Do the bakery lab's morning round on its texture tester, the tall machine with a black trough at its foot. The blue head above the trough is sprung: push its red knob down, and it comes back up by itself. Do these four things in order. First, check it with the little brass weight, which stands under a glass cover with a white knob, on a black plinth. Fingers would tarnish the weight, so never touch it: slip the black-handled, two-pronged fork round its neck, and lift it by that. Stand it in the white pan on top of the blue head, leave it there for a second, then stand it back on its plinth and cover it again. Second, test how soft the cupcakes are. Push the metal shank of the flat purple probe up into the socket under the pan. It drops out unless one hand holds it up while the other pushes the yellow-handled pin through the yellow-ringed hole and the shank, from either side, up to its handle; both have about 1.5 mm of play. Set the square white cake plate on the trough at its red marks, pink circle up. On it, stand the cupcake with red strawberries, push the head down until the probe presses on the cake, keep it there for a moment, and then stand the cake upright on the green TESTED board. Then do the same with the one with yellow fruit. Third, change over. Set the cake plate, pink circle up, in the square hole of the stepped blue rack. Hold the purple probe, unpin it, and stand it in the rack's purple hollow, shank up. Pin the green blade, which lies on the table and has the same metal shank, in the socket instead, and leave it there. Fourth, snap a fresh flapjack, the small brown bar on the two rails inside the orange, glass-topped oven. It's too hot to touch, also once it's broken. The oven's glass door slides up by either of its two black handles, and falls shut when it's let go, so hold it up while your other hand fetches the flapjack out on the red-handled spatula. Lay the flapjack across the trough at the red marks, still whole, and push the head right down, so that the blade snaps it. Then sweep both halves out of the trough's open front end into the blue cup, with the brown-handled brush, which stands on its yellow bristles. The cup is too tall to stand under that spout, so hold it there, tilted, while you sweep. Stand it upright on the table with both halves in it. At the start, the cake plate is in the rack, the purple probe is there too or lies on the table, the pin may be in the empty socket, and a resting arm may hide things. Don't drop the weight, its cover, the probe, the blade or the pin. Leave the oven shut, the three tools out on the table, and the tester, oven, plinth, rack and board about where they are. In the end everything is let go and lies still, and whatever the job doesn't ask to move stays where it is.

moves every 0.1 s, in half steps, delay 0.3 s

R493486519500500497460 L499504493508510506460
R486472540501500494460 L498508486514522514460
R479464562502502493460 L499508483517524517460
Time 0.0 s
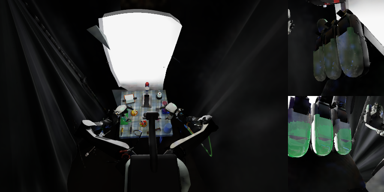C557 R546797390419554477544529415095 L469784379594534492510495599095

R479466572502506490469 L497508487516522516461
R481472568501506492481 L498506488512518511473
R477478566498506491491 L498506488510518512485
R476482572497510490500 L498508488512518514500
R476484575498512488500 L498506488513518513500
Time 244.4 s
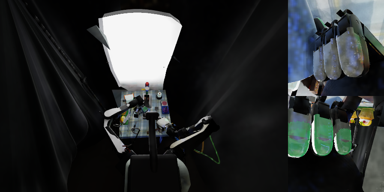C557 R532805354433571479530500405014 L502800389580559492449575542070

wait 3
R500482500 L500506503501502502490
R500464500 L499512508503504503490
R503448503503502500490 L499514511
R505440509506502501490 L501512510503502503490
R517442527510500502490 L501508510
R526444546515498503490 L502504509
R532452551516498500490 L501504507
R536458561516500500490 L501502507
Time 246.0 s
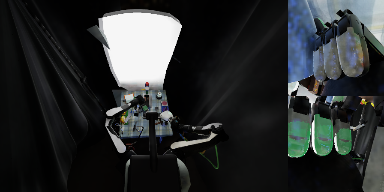C557 R538787367430570484534511406014 L503802393579560490449574544070

R526476578507500502490
R523480580
R517480580503502503490
R515484581500504503490
R514486582498506501490
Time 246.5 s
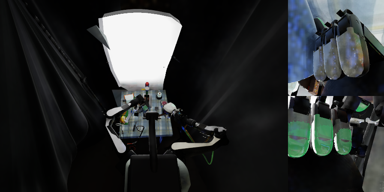C557 R545781384429569487534517407014 L503802394579560490449574544070

R511488582498506501490
R505490581497508500490
R502494584496510498490
R498494582493512501490
R491498580492516499490
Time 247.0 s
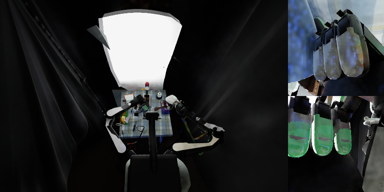C557 R548778401427568488529515405014 L503802394579560490450574544070

R487502581492518496490
R483502579492520499490
R476508575495520497490
R474512566498516491490
R474512553499512490490
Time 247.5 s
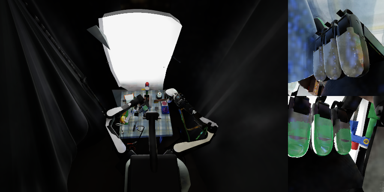C557 R549777421426567494513506401014 L503802394579560490449574544070

R472508542496510495490
R477504529497506497490
R478504521497504500490
R482506515498504501490
R483508514
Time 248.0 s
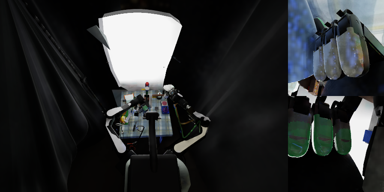C557 R546780432429571501502503400014 L503802394579560490449574544070

R486508512500502497490
R485508510497502497490
R484508508
R485508510500502500490
R490504506
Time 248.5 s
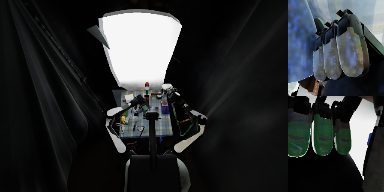C557 R543781436429571502499502400014 L503802394579560490449574544070

R495502504
hold
hold
hold
hold
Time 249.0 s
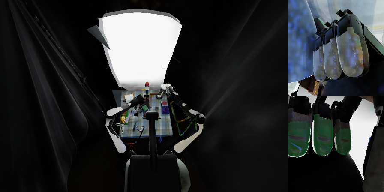C557 R541782437430571503498502400014 L503802394579560490449574544070

hold
R486496502 L497500503500496500490
R474492503500500503490 L495500504500494500490
R463494502 L496498501
R457494502 L494498502
R457496502 L494500502
R459496501 L494500502
R459498501 L494498502
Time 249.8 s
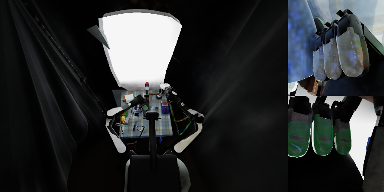C557 R537782437429570503497501400014 L503802394580560492449574543070

R459498501 L496500501
R472498500 L496500501
R486496502 L496500501
R496510501 L496500501
R500524500 L496500501
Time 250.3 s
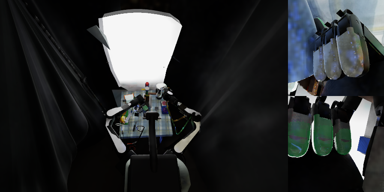C557 R529782437429570503498501400014 L503802394580560492449574543070

R503532497
R505534496 L499500496
R501528492 L504500492
R500524487 L504500492
R501514473 L503500495
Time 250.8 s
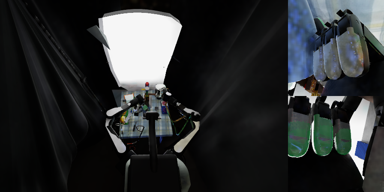C557 R528787437429570503497501400014 L502802395580560493449573544070

R499506462 L503500495
R501500457 L503500497
R504498458
R502498459
R503498456
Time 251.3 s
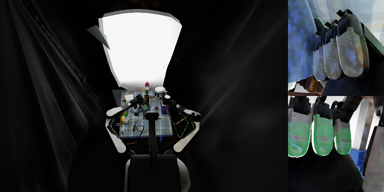C557 R527790431429570503498501400014 L503802395580560493449574544070

R503500456
R503500456
R501500457
R501498457
R502498462
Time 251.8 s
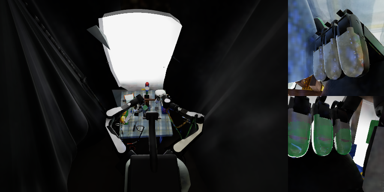C557 R527789423429570503498502400014 L503802395580560493449574544070

R502500467
R502500480
R500498482
R500498482
R502498480
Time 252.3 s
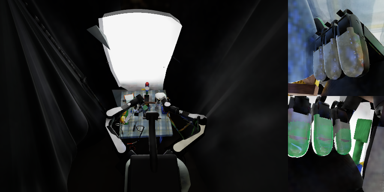C557 R527790415429570503498502400014 L503802395580560493449574544070

R502500480
R502500480
R502500483
R501498486
R501498492
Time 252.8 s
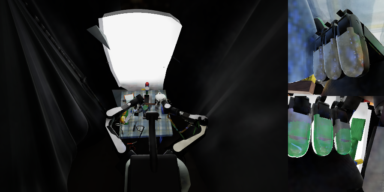C557 R527789411429570503498502400014 L503802395580560493449574544070

R502498496
hold
hold
hold
hold
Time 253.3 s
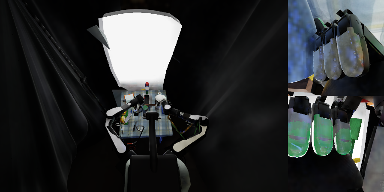C557 R527789409429570503498502400014 L503802395580560493449574544070

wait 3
R500496516
R498492533500500497490
R501476533
R498460523
R505454512
R516454510
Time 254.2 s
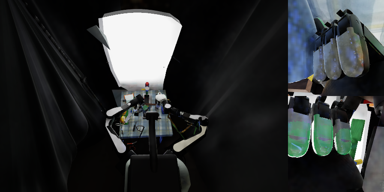C557 R527789411430571502498501400014 L503802395580560493449574544070

R545472504
R561486501
R552498500
R550500500
R546498498
